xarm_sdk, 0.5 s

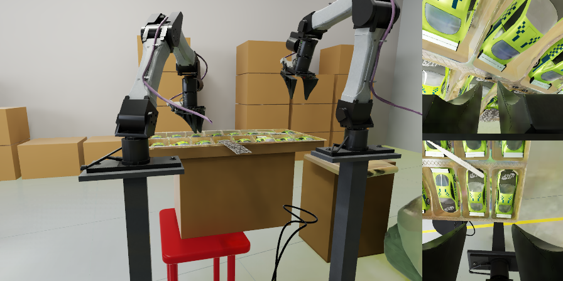R 276 -285 170, 33 5 -94, 0 -100 -5, 61. L 348 102 41, 3 -1 -100, 50 -87 3, 19. Camera -625 269 181, 96 -22 -18, -23 -97 0
right.set_servo_cartesian([276.3, -284.5, 169.9, -177.0, -19.5, -0.9])
right.set_gripper_position(592)
left.set_servo_cartesian([348.2, 102.5, 41.0, 178.3, -1.3, 30.1])
left.set_gripper_position(190)

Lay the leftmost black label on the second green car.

right.set_servo_cartesian([276.3, -284.3, 169.8, -177.0, -19.5, -0.9])
right.set_gripper_position(593)
left.set_servo_cartesian([345.8, 102.3, 28.7, 179.5, -0.2, 28.1])
left.set_gripper_position(184)
